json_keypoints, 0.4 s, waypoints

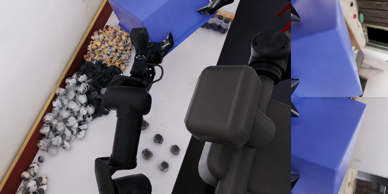R 238 -465 424, 77 22 -59, 32 -95 6, 92. L 331 -306 385, 13 -95 -28, -94 -20 26, 93. Camera 166 212 1195, 13 -33 -93, -93 -37 0
{"right": {"points": [145.0, -491.7, 495.6, 220.0, -411.9, 421.3, 255.5, -517.8, 427.6]}, "left": {"points": [315.9, -191.8, 419.5, 277.5, -317.4, 400.4, 384.4, -294.4, 370.5]}}

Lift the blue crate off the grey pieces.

{"right": {"points": [180.3, -515.8, 533.5, 224.5, -417.1, 459.7, 271.6, -508.8, 439.8]}, "left": {"points": [284.7, -203.4, 478.2, 254.6, -326.7, 448.0, 340.9, -294.7, 403.8]}}
